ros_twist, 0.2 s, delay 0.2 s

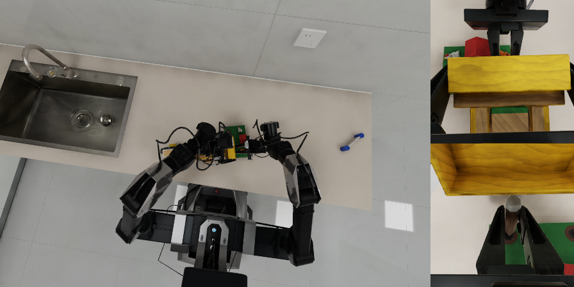R 381 -43 96, -17 93 -33, 98 18 0, 13. L 375 -24 164, 17 -79 -59, -98 -22 0, 95. Camera 239 20 950, 18 3 -98, 13 -99 -1

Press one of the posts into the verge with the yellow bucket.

right_twist: {linear: {x: 0.002, y: 0.002, z: -0.002}, angular: {x: 0.00, y: 0.00, z: 0.00}}
right_gripper: {position: 0.000}
left_twist: {linear: {x: 0.000, y: 0.000, z: 0.000}, angular: {x: 0.00, y: 0.00, z: 0.00}}
left_gripper: {position: 0.054}
